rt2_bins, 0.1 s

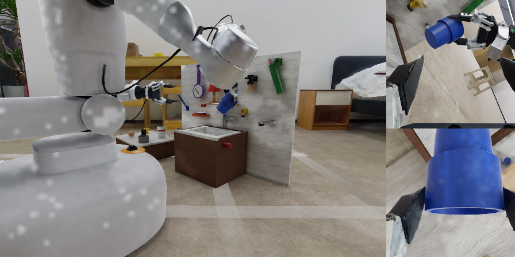R 535 -125 397, 47 34 -82, 26 83 49, 68. L 364 65 425, 68 -73 -4, -33 -36 87, 75. Camera -212 -768 448, 62 76 -18, 77 -63 0

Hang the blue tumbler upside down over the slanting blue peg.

0 121 138 130 140 136 128 118 128 128 128 128 128 128 54
